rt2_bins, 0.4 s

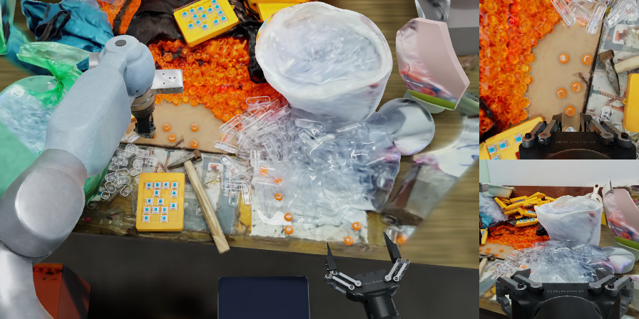R 420 -205 143, 95 17 -28, 18 -98 2, 104. L 687 194 39, 8 0 -100, -99 -9 -8, 29. Camera 127 6 1205, 39 0 -92, -1 -100 0

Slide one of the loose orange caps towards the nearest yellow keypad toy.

0 128 128 128 128 128 128 0 130 129 113 128 128 128 187
